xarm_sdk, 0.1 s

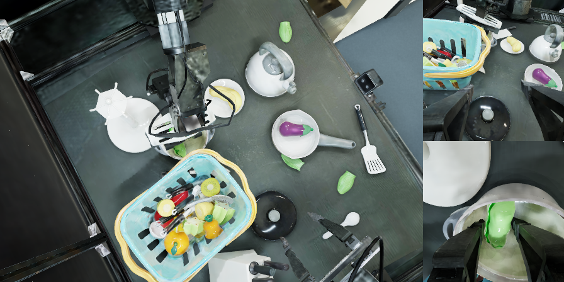R 167 -115 22, 23 -2 -97, -97 8 -23, 32. L 54 175 173, 16 -93 -34, -97 -21 12, 59. Camera 162 39 759, -9 -15 -99, -86 50 0
right.set_servo_cartesian([166.7, -114.8, 22.2, -166.9, -0.2, -94.7])
right.set_gripper_position(465)
left.set_servo_cartesian([53.8, 175.0, 173.0, 160.3, -68.7, -59.4])
left.set_gripper_position(850)

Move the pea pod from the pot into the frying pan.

right.set_servo_cartesian([165.6, -113.6, 24.7, -166.9, -0.1, -94.6])
right.set_gripper_position(0)
left.set_servo_cartesian([53.8, 175.1, 172.7, 160.6, -68.8, -59.8])
